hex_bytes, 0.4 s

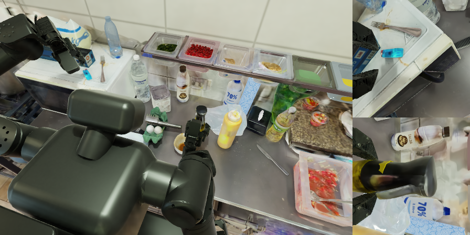R 128 838 634, 29 33 90, 95 0 -31, 59. L -457 571 751, -13 89 43, -85 13 -51, 39. Camera 959, 0 78 62, 100 0 0

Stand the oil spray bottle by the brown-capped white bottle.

9C94CAC0A97481A77ACCD800800800800800800948
